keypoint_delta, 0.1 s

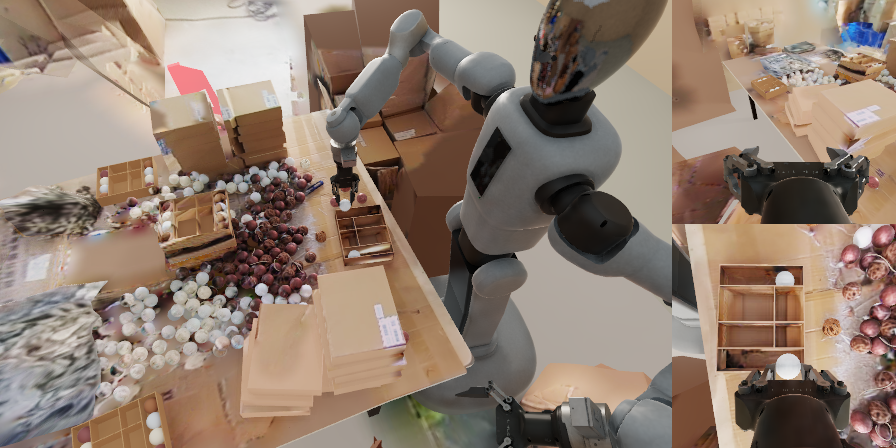R 23 1053 883, 1 98 -19, -99 -2 -15, 37. L 206 805 160, -79 59 16, 21 2 98, 102. Camera 1138, -1 80 61, 100 1 0

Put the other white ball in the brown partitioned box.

R503527493495499500509500502
